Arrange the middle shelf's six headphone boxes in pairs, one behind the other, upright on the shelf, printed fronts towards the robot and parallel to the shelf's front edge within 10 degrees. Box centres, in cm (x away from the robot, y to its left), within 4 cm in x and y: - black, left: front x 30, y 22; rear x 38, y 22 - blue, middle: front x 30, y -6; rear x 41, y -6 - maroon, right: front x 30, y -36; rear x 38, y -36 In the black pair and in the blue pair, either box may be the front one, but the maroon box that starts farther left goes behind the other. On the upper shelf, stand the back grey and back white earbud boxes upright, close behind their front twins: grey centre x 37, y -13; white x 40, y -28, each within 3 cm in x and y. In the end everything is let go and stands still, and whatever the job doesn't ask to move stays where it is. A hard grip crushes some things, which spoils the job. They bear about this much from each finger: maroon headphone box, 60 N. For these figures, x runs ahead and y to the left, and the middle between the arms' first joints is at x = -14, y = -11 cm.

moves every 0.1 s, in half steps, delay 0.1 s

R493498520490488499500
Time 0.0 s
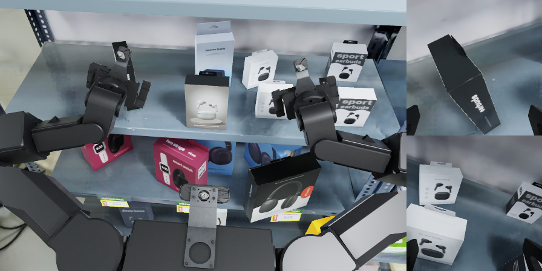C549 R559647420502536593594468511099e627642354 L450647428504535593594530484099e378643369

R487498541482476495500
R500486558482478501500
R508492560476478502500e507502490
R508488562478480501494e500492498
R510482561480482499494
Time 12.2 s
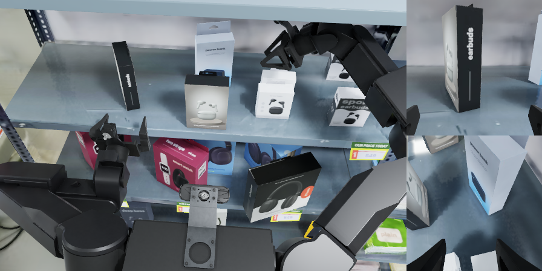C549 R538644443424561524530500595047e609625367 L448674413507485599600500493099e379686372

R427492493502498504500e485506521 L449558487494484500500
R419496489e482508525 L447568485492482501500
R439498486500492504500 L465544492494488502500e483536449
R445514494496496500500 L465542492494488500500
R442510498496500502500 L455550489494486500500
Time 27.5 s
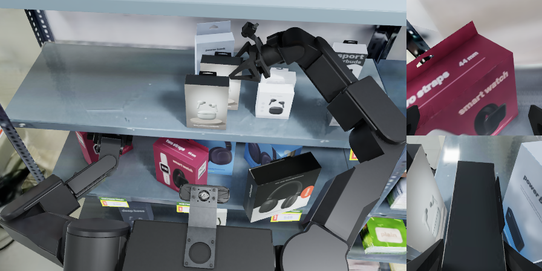C549 R518651439415553503505502600051e605644381 L419729459477541589595531510099e381707362

R530432496504508500500
R531438488504512502500
R533466458504520504500 L491498521
R530486434504528506500e583512424 L483496541
R517498429506514500500e564516442 L478494537
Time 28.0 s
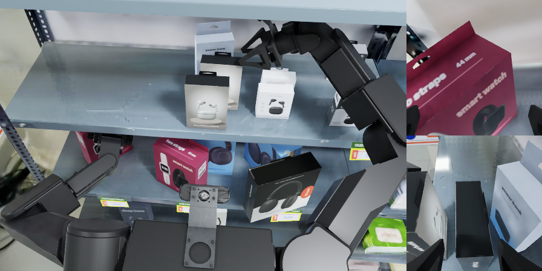C549 R528640434416549521525501597051e613641371 L418729464479541589595531508099e382706363

R495502420506508504500 L476496536500494500500
R483514425504520506500 L479502539
R489518425504510502500 L484500533
R485522429506506500500 L485510515
R470522438506512506500 L490522505
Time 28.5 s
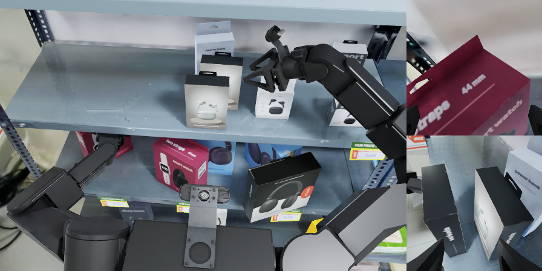C549 R526642423417543537541502591051e624643359 L415729470477540589594532510099e384706367

R459530421506506502500 L494530502
R465540424506506502500 L496532500
R462544434506508502500 L492538499
R460554432504504500500 L492544495
R462564440504502500500 L482534501496488500500
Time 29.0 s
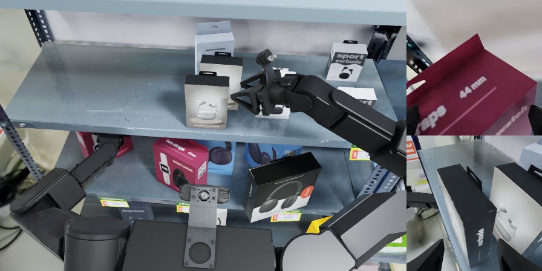C549 R518648411420537547550500587051e626645357 L415732472477538590594531511099e386708368

R469574450502502502500 L472528506496476500500
R473582456498502500500 L469526510496474500500
R475584462498500500500 L464526508496474502500
R478582467500500500500 L460526507496474502500
R480592471496500500500 L462528508494474502500
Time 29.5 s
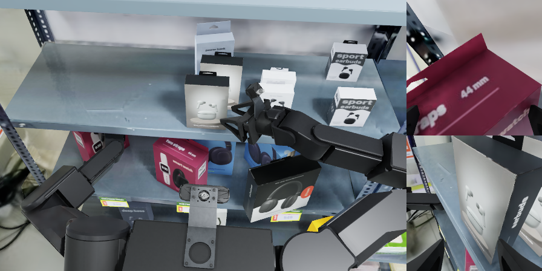C549 R514666406423532555557498582051e625650360 L409732475459536584590530531099e391710372

R480562473 L472526504494482502500
R482562475496496498500 L472528502494482502500
R483564483502502502500 L466526502494478502500
R478590473 L462528506494474502500
R480564469494494498500 L472526502494482500500
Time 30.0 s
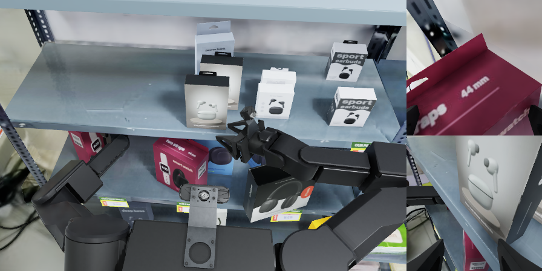C549 R512680404423530557559498581051e623656365 L405732478447535577584530544099e396710377

R484556477496498500500 L470528500494482500500
R483562481502502502500 L464526502494476502500
R478592471494500500500 L460526505494472502500
R480562469494496500500e481552523 L472526500494482502500
R485558481494498500500e485548517 L468528498494480502500
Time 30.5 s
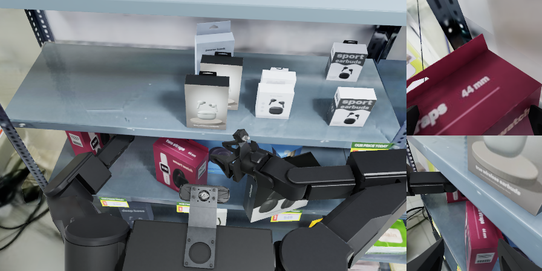C549 R509695401425529560562498579051e618667372 L399732481435534568576530558100e404709384

R486560493 L462526500496474502500
R481582491494500498500 L458528505494472500500
R487586509492504495514 L458528503494472500500
R485582519491502493514 L452528499494468502500
R490574527493504492509 L454528497494470500500
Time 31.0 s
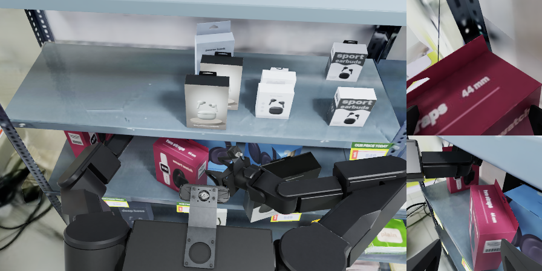C549 R506711402426532560563500578063e613676377 L393732485422532554562531572100e411707390

R492572535491504491519 L467506492494480498500
R490572539491502489519 L479482485494488496500
R493568545491504487511e479522513 L485462487496496502500
R496550530491504491500e485520509 L484464493
R496538526494502494518 L480472497
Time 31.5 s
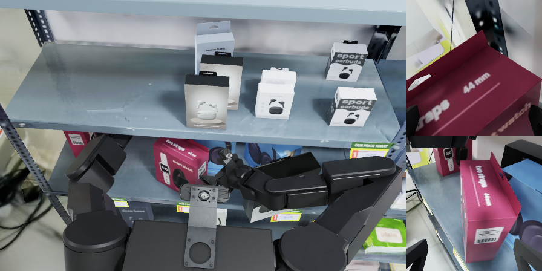C549 R505725409431542558564499577085e609680380 L392730483419536546558533575100e414704393

R494526526496500494518 L484482497
R494526532496502494511 L486488497
R494522524498502496500 L484490497e488488499
R495518520498502496500 L484490495
R495516514 L482486497
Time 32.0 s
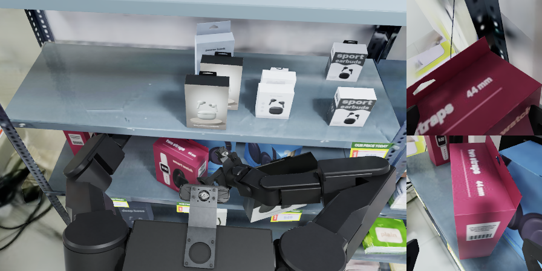C549 R504730414433547558565499576098e607682381 L392729483419536547558533575100e413703393

R495514512498500496500 L484490497
R495514512 L492498499
R493514510498500498500
R497516512496500496500
R497512508
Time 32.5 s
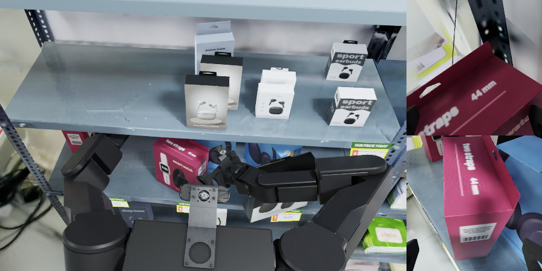C549 R504733417434549557565499576098e606682382 L390728483419535547557533575100e412702393

R496506504
R496504500
R496502498
R496502500
R496502500
R496504500
hold
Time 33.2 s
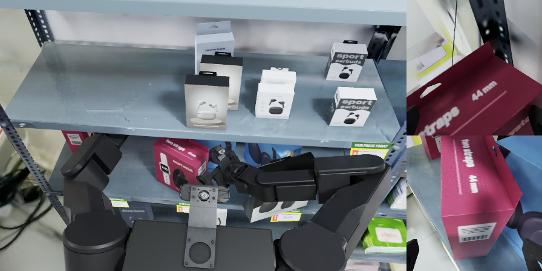C549 R504733417434550557565499576098e605682383 L390728483419535546557533575100e412702393

hold
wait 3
R493510509502498502500
R485520517
R482526527502498502500
R477528524
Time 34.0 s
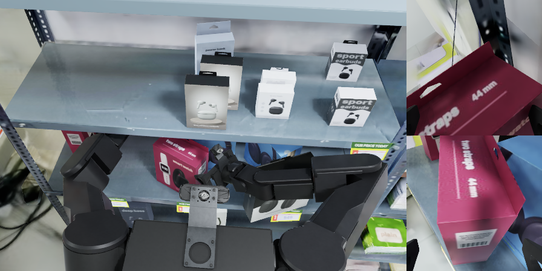C549 R500736421432548555563499578098e601683385 L390728483419535546557533575100e412702393

R472522532
R462512535
R471504524
R477498524
R478498526
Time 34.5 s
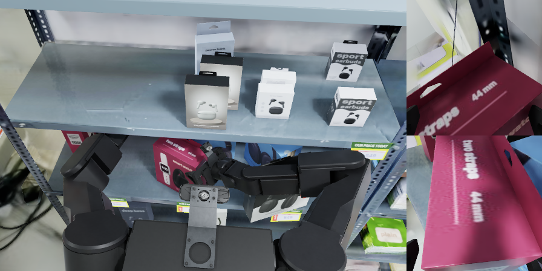C549 R494740426433549555563499578098e595686389 L390728483419535546557533575100e412702393

R474498526
R477494518
R493496510500500502460
R501496508500500502460
R500494506500500502460
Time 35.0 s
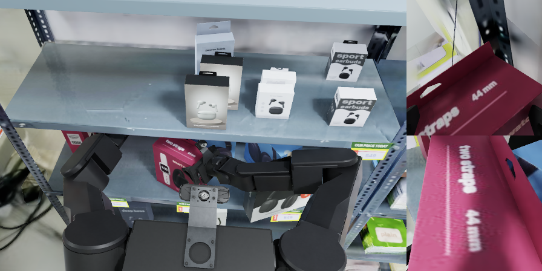C549 R490740429432549555562499578074e592686391 L390728483419535546557533575100e412702393

R500492506502502502460
R502494506502502502460
R500494504500502502460
R500494502
R500494502
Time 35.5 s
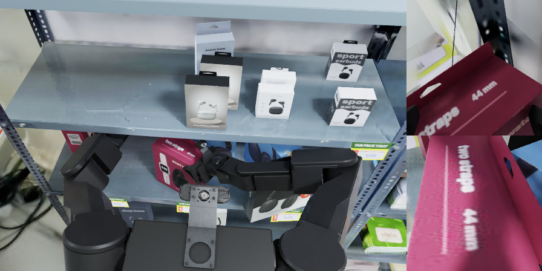C549 R490740429432549555562499578074e592686391 L390728483419535546557533575100e412702393

R500474502
R500456502
R496460498
R494466498506496502490
R498478500
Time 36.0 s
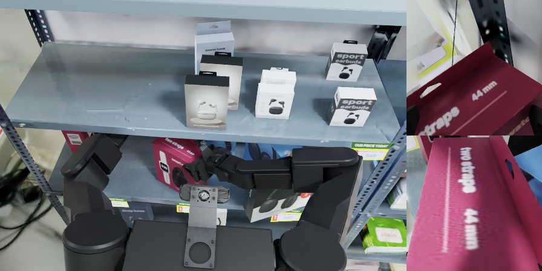C549 R490737429432550554563501578073e592685391 L390728483419535546557533575100e412702393

R500484498
R500484500
R500484500
R500486500
R500494500
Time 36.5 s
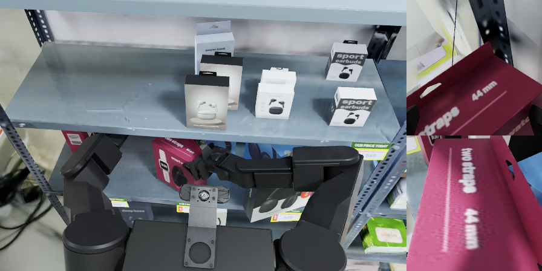C549 R490735429432549555562500578073e593684391 L390728483419535546557533575100e411702393

R500498498
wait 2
R502500470500496500490 L528500496504508498500
R504498440500494500490 L553500491506518498500
R505502416496490500490 L576500491508526497500
R498506432496490500490 L557516490504520500500
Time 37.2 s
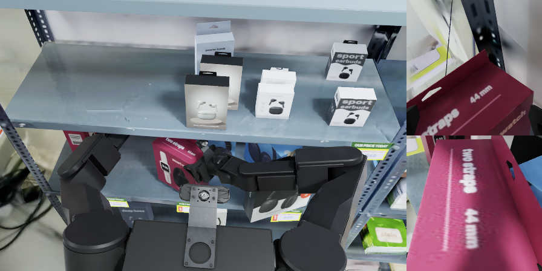C549 R491733421431548554560498580072e594684390 L396725482423533555564528572100e409703391

R498508432496492500490 L547520483506520498500
R503508428496494500490 L538518475510520493500
R504510408494490500490 L538524467511522491500
R499514428492490501490 L527522476505516492500
R498500434494488500490 L536522474507518490500
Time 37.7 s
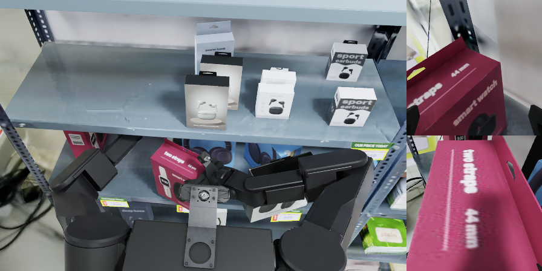C549 R491732406427548549555498584072e597684388 L406728478435531569576520562100e403711382

R504482436496488500490 L542518469513524489500
R504482438496488500490 L538526465509522489500
R501460452498486500490 L536528464507522490500
R500440468500486500490 L540516467513524489500
R502436476500488502490e523464490 L534516464511522489500
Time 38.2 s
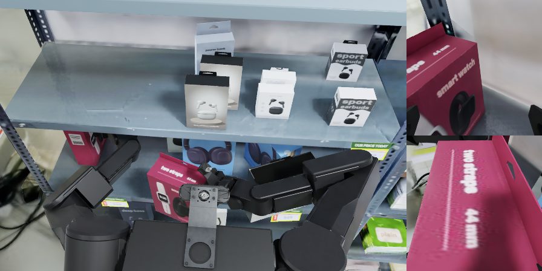C549 R493724394423549540545499589072e601679386 L415732471453527584588507547100e399719372

R499430486500488504490e525464486 L532524466507520490500
R499430492498486502490 L530514472509520491500
R500414502504486502490 L530514472507520491500
R501436508504494504490 L519514477504514494500
R498444502502494502490 L517512481504514496500
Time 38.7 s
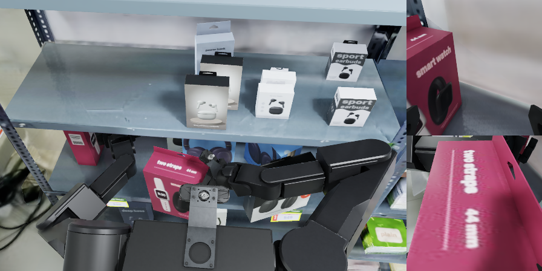C549 R493709393419548533536498593071e605668384 L421734466468524592594500533100e396724363

R498440494498490500490 L521510485506518496500
R496414502504490502490 L523514478504522494500
R499436508504496504490 L511516481502514496500
R494444504e504482496 L509508487502512498500
R492440501498498500490 L517506491502518498500
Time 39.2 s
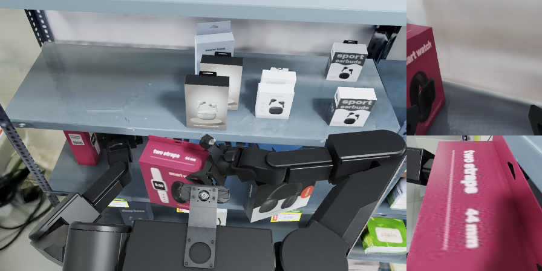C549 R492696391417550526530500595071e608659382 L426735464483520597598495518100e392725357

R486416501502494504490 L519508487502522498500
R488438505504496504490 L505512488500514498500
R487444509 L504510494500514500500
R482442507 L516506497500520500500
R474416508 L510510497498520502500
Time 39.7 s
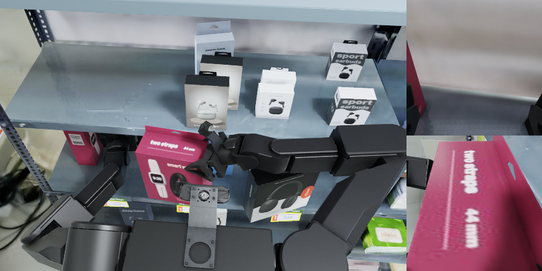C549 R490679390416549524527500596071e607651381 L433734463505518598600494496100e388723354

R481438511 L500512498498512502500
R481442511502504502490 L498512500496514502500
R479438511498508500490 L506514504496520502500
R470416506502504504490 L497508508496520506500
R476436508 L494512506496512504500
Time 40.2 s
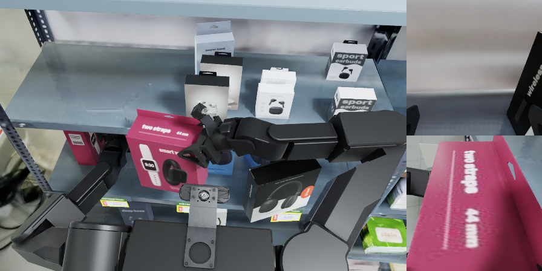C549 R486664389417549526529499596071e603642381 L436735463522519596598495478100e384719353

R479442511500506504490 L497502510498512504500
R477436512498508502490 L507506510498518502500
R468414506502506502490 L503504512498520504500
R476434508500506504490 L493506512498512504500
R475436512500506504490 L495506512498512504500
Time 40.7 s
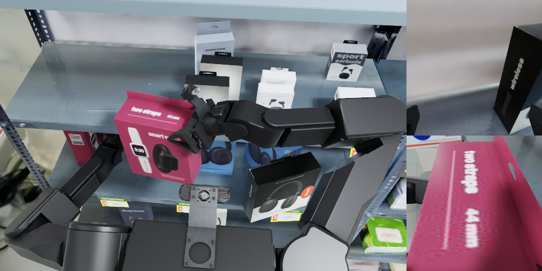C549 R482651389418549530534499594071e596632382 L439734464538520590592497462100e382714356

R473436514496508502490 L505508510496520502500
R463416512500508504490e455466511 L505506514496522504500
R449428523500514504490e437468520 L497504516498520506500
R436452538498518506490 L497504516498522504500
R434468536498518502490 L499508514496520504500
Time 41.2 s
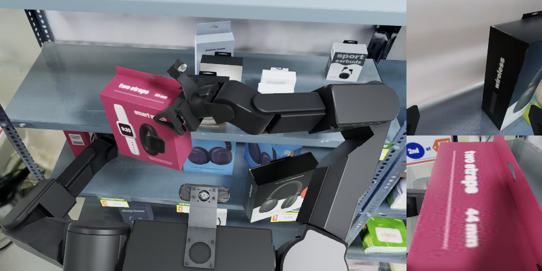C549 R472638393421548539544499590071e586625383 L444734465558522578581499441100e381709360

R443480552498518502490 L497508518496518504500
R452490569498520500490 L503508516496522504500
R455498579494522500490 L503508518496520504500
R463498583496520500490 L507508520498520502500
R469496582498518502490 L515508517498522502500
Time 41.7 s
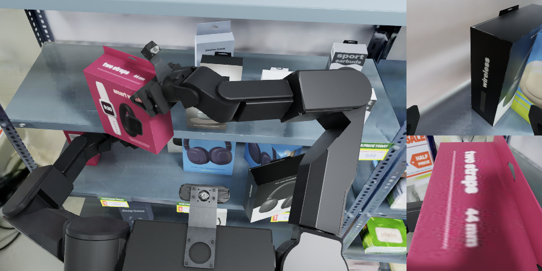C549 R462636407427548549555499583071e573620386 L445732466573525564566500425100e383704367

R478500586498518502490 L521512519496520502500
R482502567496514502490e473512514 L519510515496514500500
R484510555496510500490e473516516 L519512515496514502500
R483516547494508500490 L521514511496520502500
R485522547494508500490 L523508517498518500500
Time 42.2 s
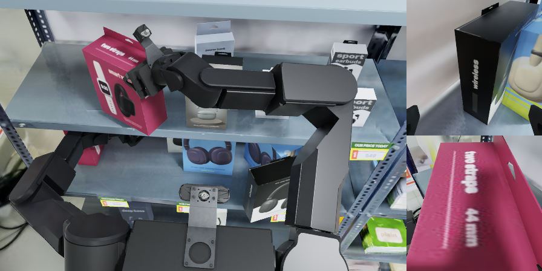C549 R459636419431547556562498578071e567620388 L448732467582527550552500414100e386700374

R487522543494508500490 L521508517498512500500
R492518533494506502490 L515512509496508502500
R492518527496504502490 L512512507
R493522522 L514508507
R491524521496504500490 L518508503
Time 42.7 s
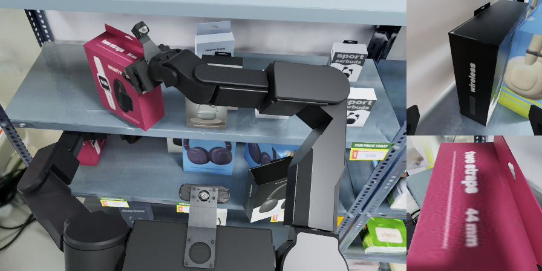C549 R457637423432546557564498577071e565622389 L448732469584528546548500412100e389698378

R491526521494504500490 L520510503
R491526519494504500490 L520510501
R493524520496504500490 L516506501
R495518518 L506502500
R495514514
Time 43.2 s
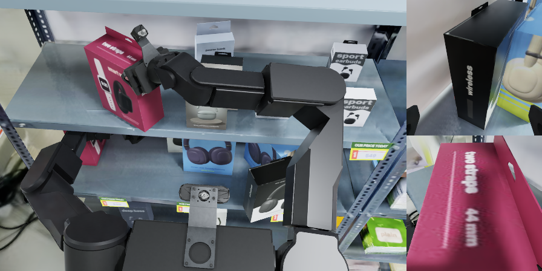C549 R457640424433547558564498576071e564623390 L450733469585528545547500412100e391698379

R495512512
R495512512
R495512512
R499508508
R500504504
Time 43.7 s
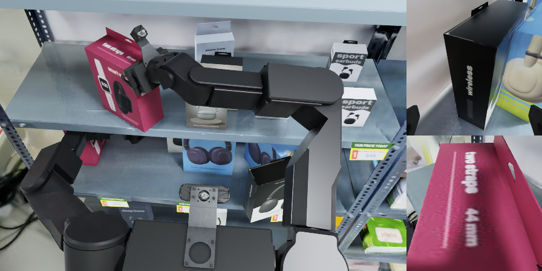C549 R456641426433547557565500576071e563624391 L450733469585528545547500412100e391700379

hold
hold
Le507530491
Le519556485
L504494504501496490500e529574484
L502514498e537574486
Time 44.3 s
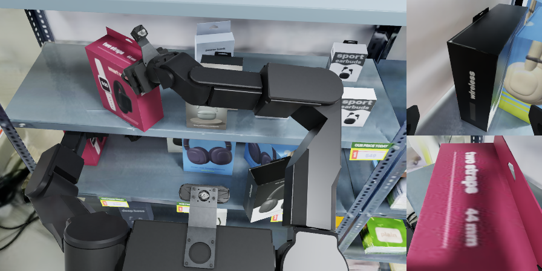C549 R456641426433547558565500576071e563624391 L451731470585527546547501412100e394706378

L496516496e545572487
L496512496e550570491
L497520492
L499524492
L493520492496502504500e522528495
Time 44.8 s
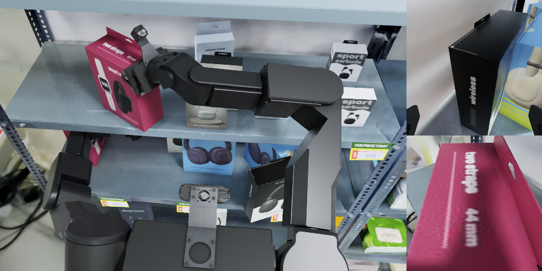C549 R456641426433547557565500576071e563624391 L450732470585528545547501412100e399714377

L498508496
hold
L498504498
L494502498
hold
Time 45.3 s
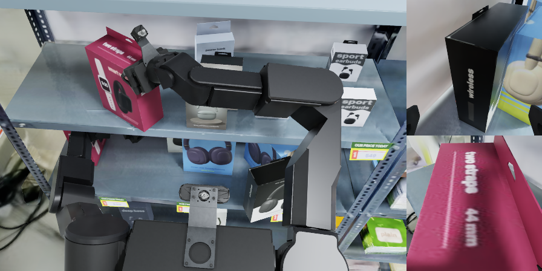C549 R456641426433547557565500576071e563624391 L450732470585527545547500412100e401716376

hold
hold
hold
hold
hold
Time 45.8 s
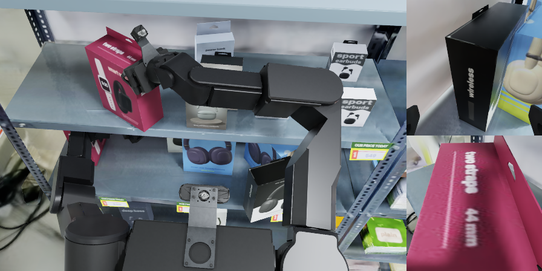C549 R456641426433547557565500576071e563624391 L450734469585528545547501411100e403715379

L525512512500506500500
L550522525502514500500
L562514530500516496500
L562492534502510496500
L550500533500506498500
L529506518e520466531
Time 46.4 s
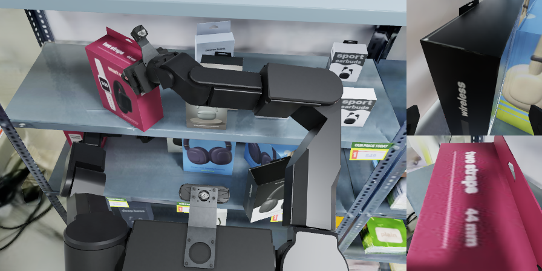C549 R456642426433547557565500576071e563624391 L464739474590526536537499407100e409709388

L531498518
L527492518
L529492516
L533490514
L525490516
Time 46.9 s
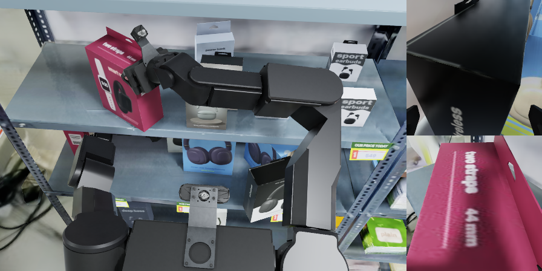C549 R456642426433547557565500576071e563624391 L471740477590526536537498407100e415706392

L519490515
L517488513
L515488511
L511490511
L507488510502500502460
